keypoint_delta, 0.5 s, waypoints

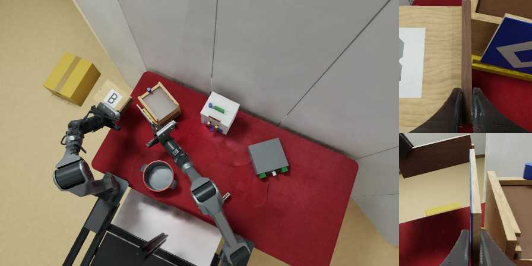R -237 1171 377, -64 14 76, 76 -1 65, 6. L -393 1118 414, 44 70 57, 79 0 -62, 8. Camera 1290, -1 96 27, 100 1 0

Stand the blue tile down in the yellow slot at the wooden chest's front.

R497511515505496505496496497 L500500500493500505506500495
